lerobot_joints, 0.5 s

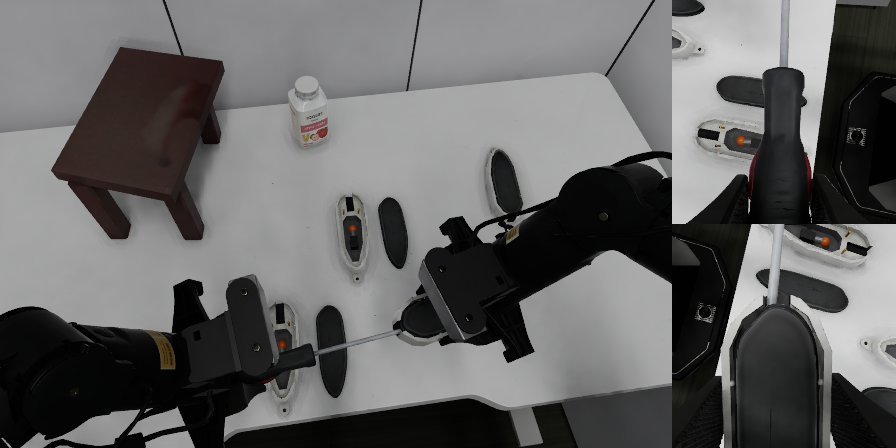R joints 27 80 -57 24 61 -88, 208 -103 192, 1 42 -91, 96 25 13, 49. L joints -43 65 -46 -13 50 47, 168 102 196, 18 -43 -88, -98 -16 -12, 32. Camera 29 29 693, 52 -6 -86, -11 -99 0
{"right_j1.pos": 27.4, "right_j2.pos": 80.2, "right_j3.pos": -56.6, "right_j4.pos": 24.4, "right_j5.pos": 61.3, "right_j6.pos": -88.4, "right_grip.pos": 49, "left_j1.pos": -43.4, "left_j2.pos": 64.7, "left_j3.pos": -45.8, "left_j4.pos": -12.7, "left_j5.pos": 50.1, "left_j6.pos": 46.5, "left_grip.pos": 32}

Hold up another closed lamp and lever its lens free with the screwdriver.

{"right_j1.pos": 26.0, "right_j2.pos": 80.5, "right_j3.pos": -55.7, "right_j4.pos": 27.3, "right_j5.pos": 61.3, "right_j6.pos": -91.8, "right_grip.pos": 36, "left_j1.pos": -42.3, "left_j2.pos": 65.3, "left_j3.pos": -43.0, "left_j4.pos": -16.9, "left_j5.pos": 43.7, "left_j6.pos": 52.1, "left_grip.pos": 18}
